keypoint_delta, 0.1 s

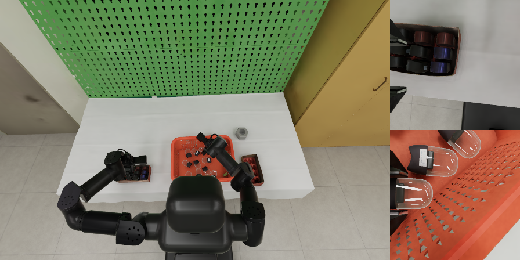R 38 1377 662, -30 93 23, 62 0 79, 40. L -430 1230 450, 4 100 -3, 11 -3 -99, 54. Camera 1403, -2 85 53, 100 2 0

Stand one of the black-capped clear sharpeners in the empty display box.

R502472495525501531476501468 L521494514519495487501504493
